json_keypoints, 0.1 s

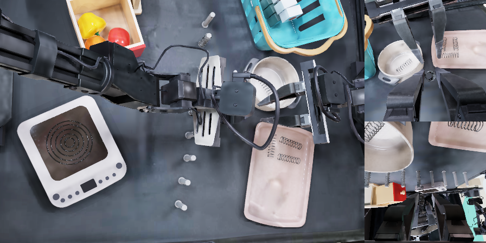R -40 -102 107, -9 79 -60, -100 -5 8, 24. L -35 -57 120, -3 -91 -42, -99 8 -10, 13. Camera -120 202 715, 10 -22 -97, -3 -97 22
{"right": {"points": [-29.7, -197.6, 178.8, -18.3, -101.2, 104.9, -62.0, -103.4, 108.3]}, "left": {"points": [-31.2, 52.1, 170.7, -51.2, -55.2, 118.1, -18.4, -57.9, 121.5]}}

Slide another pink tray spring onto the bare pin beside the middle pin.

{"right": {"points": [-36.9, -208.9, 190.0, -26.0, -119.5, 107.7, -70.4, -119.8, 113.7]}, "left": {"points": [0.0, 55.3, 188.3, -7.9, -47.9, 126.8, 12.1, -48.3, 128.2]}}
